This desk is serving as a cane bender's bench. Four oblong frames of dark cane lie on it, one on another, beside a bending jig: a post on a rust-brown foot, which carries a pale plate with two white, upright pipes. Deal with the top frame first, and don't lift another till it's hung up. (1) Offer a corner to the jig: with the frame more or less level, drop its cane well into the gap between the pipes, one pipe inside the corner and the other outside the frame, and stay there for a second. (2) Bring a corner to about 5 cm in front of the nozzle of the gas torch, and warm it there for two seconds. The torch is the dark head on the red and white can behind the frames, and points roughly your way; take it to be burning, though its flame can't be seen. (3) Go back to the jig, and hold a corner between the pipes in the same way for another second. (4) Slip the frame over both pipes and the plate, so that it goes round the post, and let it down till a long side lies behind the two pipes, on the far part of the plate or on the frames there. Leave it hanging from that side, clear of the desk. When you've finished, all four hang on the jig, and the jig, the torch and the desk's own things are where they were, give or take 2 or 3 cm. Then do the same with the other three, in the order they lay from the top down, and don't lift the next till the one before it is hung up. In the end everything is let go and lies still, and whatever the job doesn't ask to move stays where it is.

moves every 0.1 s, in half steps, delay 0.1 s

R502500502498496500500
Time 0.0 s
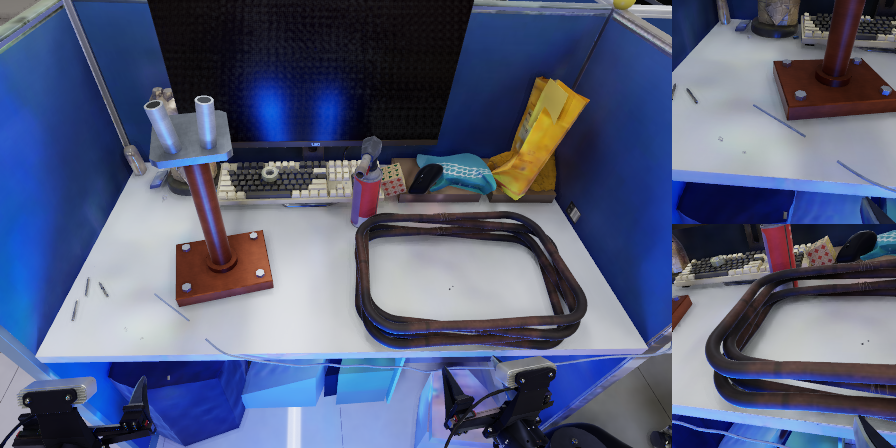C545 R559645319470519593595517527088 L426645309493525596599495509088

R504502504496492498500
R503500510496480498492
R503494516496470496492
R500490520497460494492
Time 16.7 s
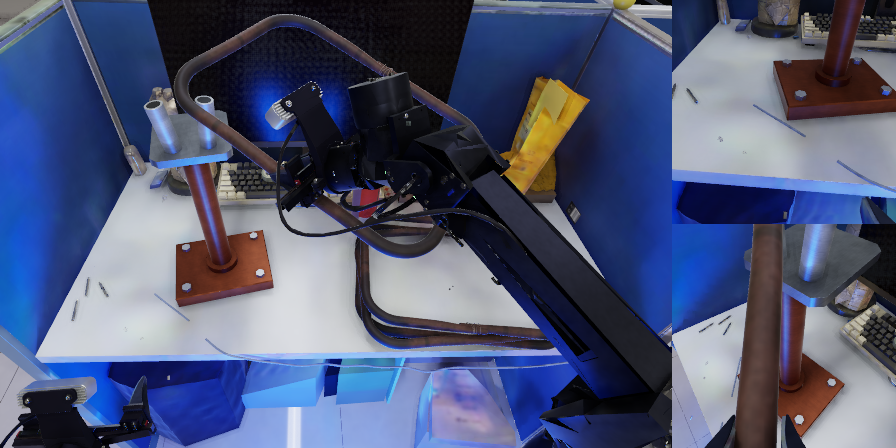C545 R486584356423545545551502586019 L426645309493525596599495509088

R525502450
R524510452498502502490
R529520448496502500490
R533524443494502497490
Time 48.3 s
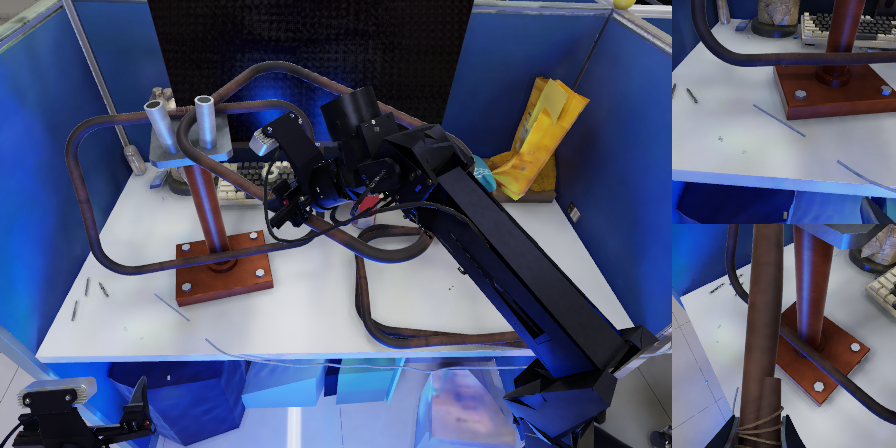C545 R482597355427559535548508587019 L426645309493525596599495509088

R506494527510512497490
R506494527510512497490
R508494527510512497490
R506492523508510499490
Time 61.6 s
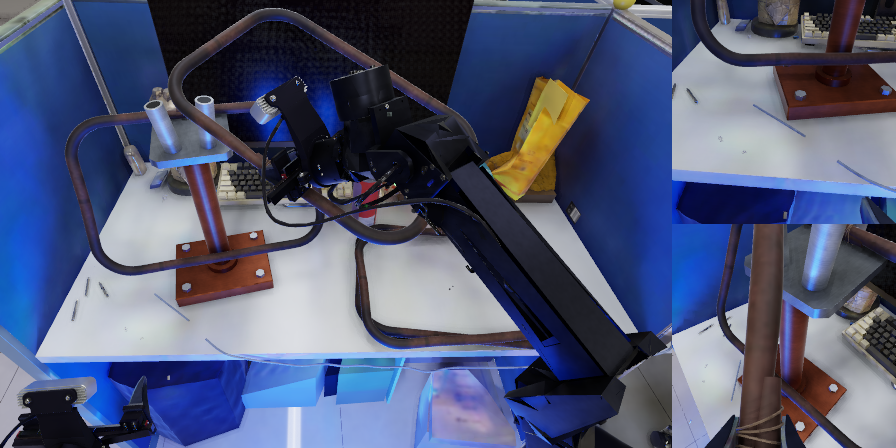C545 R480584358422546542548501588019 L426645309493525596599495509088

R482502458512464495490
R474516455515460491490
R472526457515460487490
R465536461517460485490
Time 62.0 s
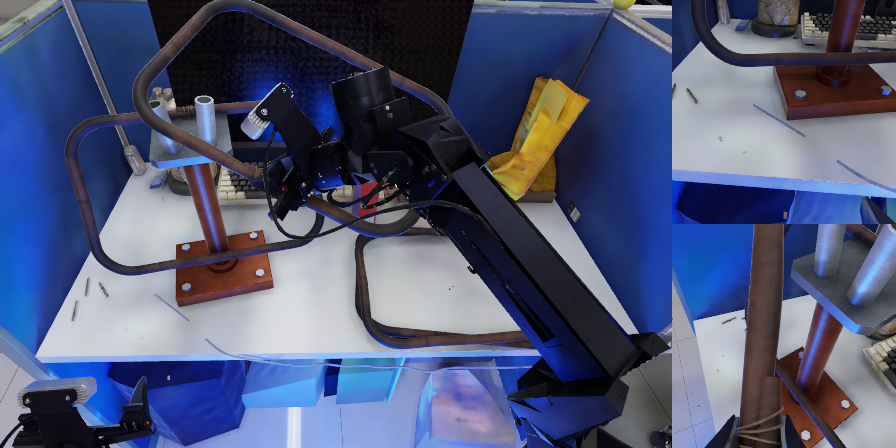C545 R477585352416546529528490595019 L426645309493525596599495509088

R461546466517462485490
R456554474519464486490
R454558478521466486490
R451562486523468486490
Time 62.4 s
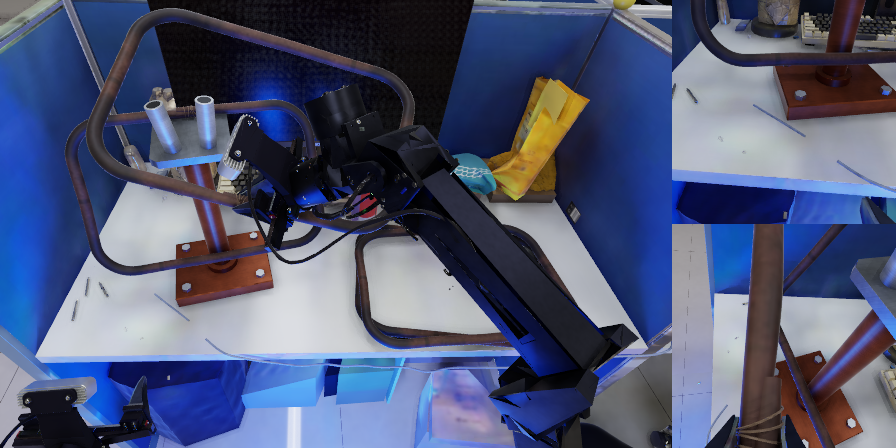C545 R470594348416551518506475597019 L426645309493525596599495509088

R449564491525470486490
R464544497519480492490
R466540503521484494490
R459544508525484494490
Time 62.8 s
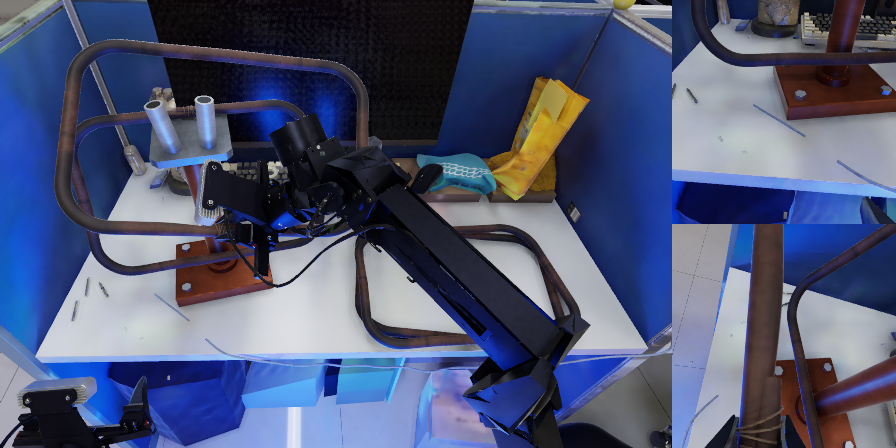C545 R463604346418556514491464593019 L426645309493525596599495509088

R461548511521488492490
R463560511517490493490
R466560519520492496490
R465558527524492498490
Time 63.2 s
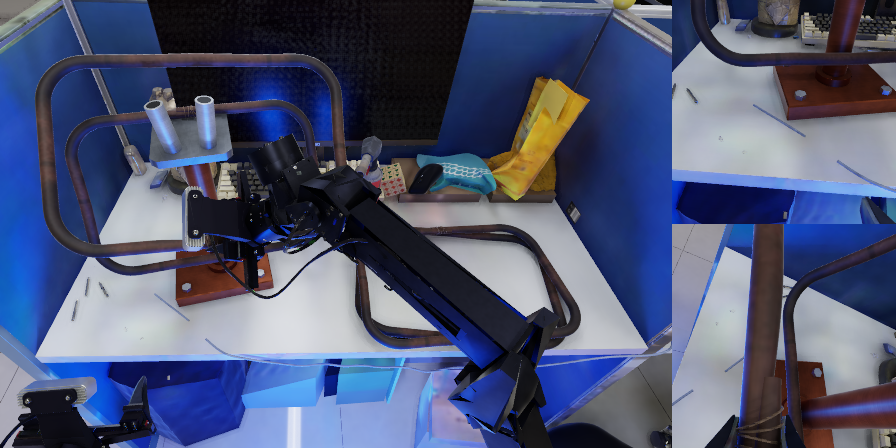C545 R457614349420558516483452586019 L426645309493525596599495509088

R469560531522494500490
R473562532518494504490
R477564536516496505490
R484536523510498505490
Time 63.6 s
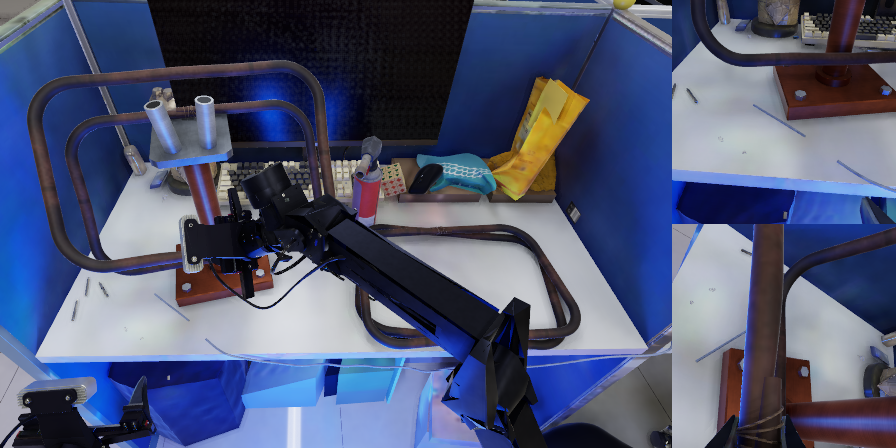C545 R452628355420556522479440577019 L426645309493525596599495509088

R488536525510500505490
R487544531513498507490
R485556533513498507490
R485566531514498505490
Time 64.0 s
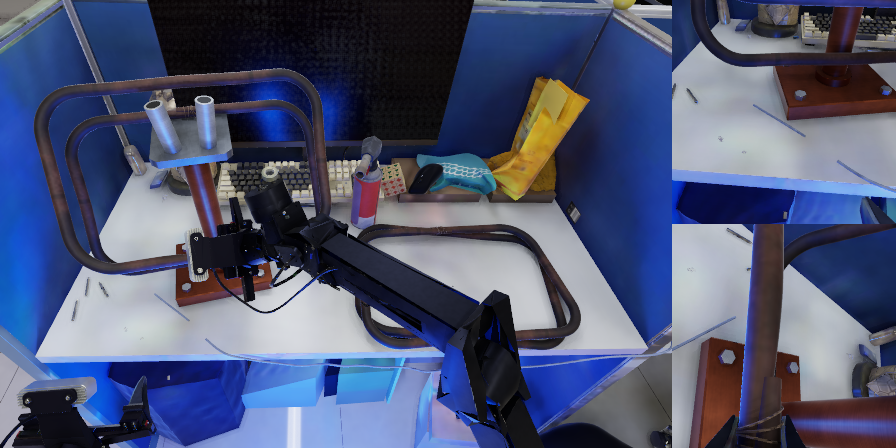C545 R451635361419552527481434572019 L426645309493525596599495509088

R485564533515498507490
R485556533515498507490
R490536521509498507490
R490528517507498507490
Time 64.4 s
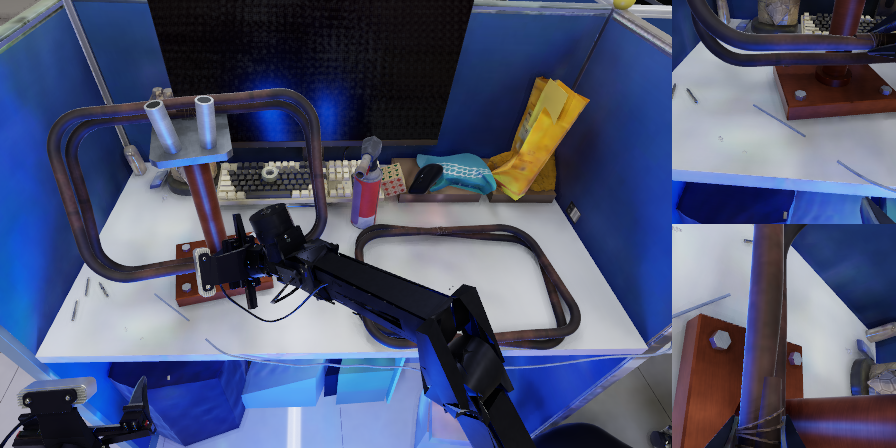C545 R450649367418548532482427565019 L426645309493525596599495509088

R490524517507498507490
R491528515508496505490
R493528511504496502490
R491522507504498504490
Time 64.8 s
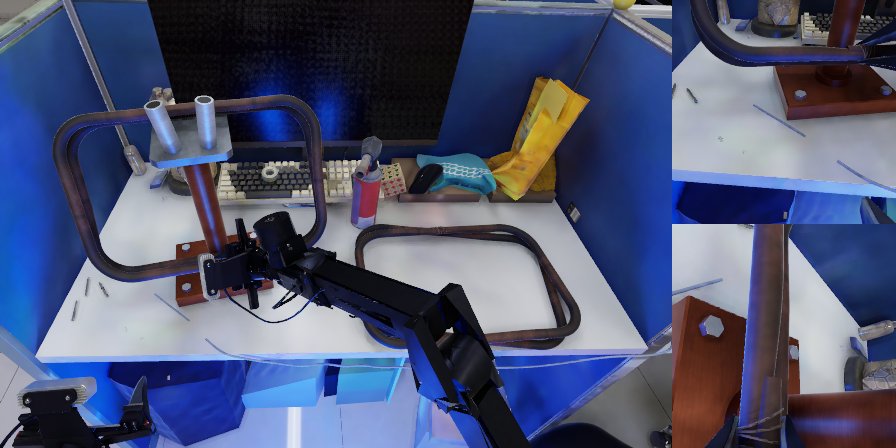C545 R449653370418545534483423561019 L426645309493525596599495509088

R491512505
R493508507
R493512505502498504490
R493514505
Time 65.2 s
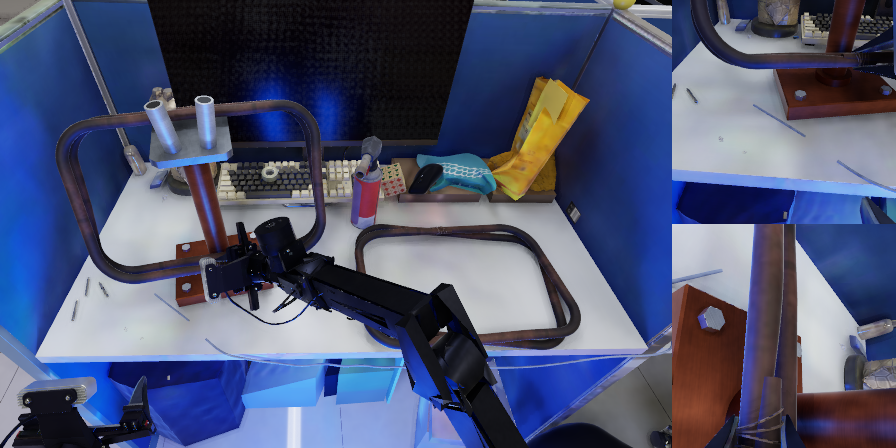C545 R448656372417543535484421559019 L426645309493525596599495509088

R493512505
R494506503
R496502500
R496500498
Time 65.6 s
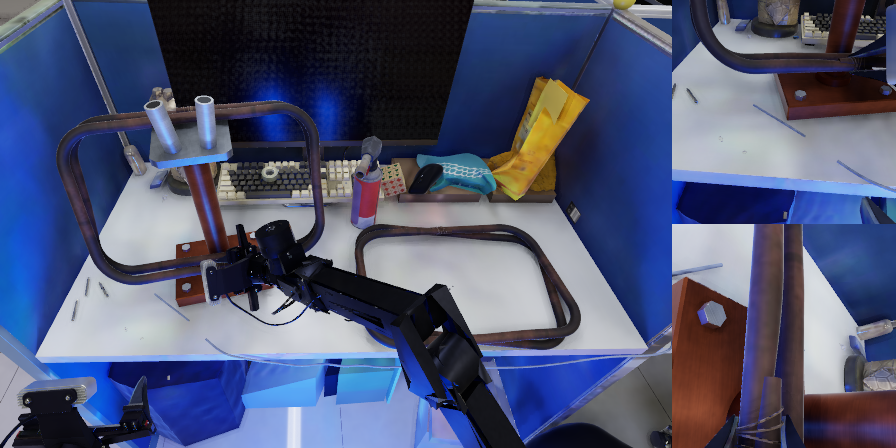C545 R448658373417542536484420558019 L426645309493525596599495509088

R496500498
R496502498
R496500496
R496500496
R498500496
